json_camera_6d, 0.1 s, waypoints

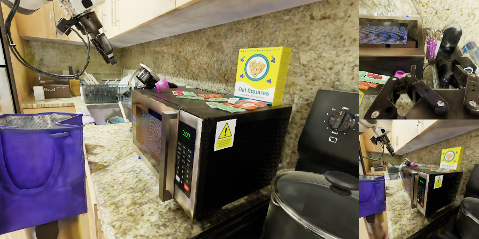R -259 -217 695, 35 77 53, -55 -30 78, 73. Camera 391, 7 -96 -28
{"arm": {"position": [-0.259, -0.217, 0.695], "rotation": [-0.762, 0.564, -0.318, -0.546, -0.297, 0.783], "gripper": 0.073}}

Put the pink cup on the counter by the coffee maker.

{"arm": {"position": [-0.225, -0.223, 0.694], "rotation": [-0.797, 0.536, -0.279, -0.486, -0.294, 0.823], "gripper": 0.072}}
